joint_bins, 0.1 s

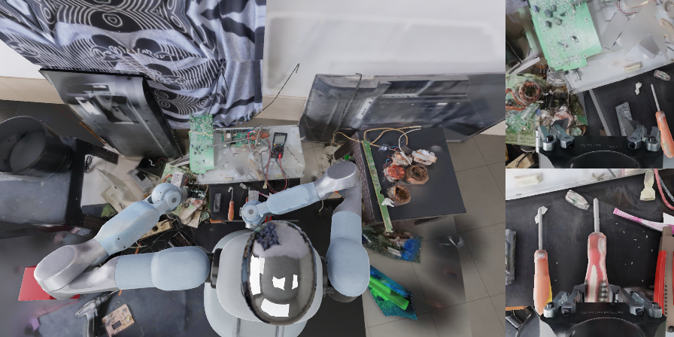R joints 8 80 -85 111 145 23 69, 234 82 35, 13 11 -99, 1 -99 -11, 32. L joints -38 9 97 -130 -103 42 -28, 297 321 143, 28 -14 -95, -20 -98 8, 80. Camera 43 49 1340, 31 2 -95, 7 -100 0

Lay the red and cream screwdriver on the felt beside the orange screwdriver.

127 128 128 127 127 128 128 0 128 128 128 128 128 128 128 197
